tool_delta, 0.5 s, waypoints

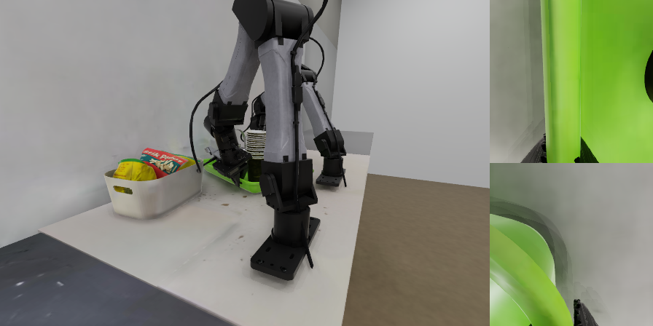R 67 238 1058, -17 90 -41, 75 39 53, 11. L -19 237 719, 19 90 40, 75 -40 53, 11. Camera 265, 0 24 97, 100 -1 0

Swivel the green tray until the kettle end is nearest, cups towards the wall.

R490523487501504509496 L513508500498494512495
